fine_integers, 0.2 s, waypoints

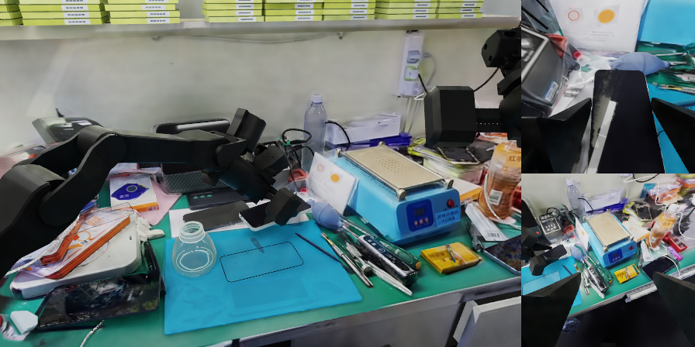R 351 -309 293, 76 0 -65, 1 -100 2, 86. L 547 -54 56, 45 -56 -70, -78 -63 0, 68. Camera -71 -80 453, 88 10 -46, 12 -99 0
35102,-30868,29260,28409,249,13155,8561,54671,-5367,5649,23624,-11332,10019,6813

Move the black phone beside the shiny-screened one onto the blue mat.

35148,-30890,29298,28387,276,13223,8597,54685,-5374,6431,23518,-11302,10102,5774
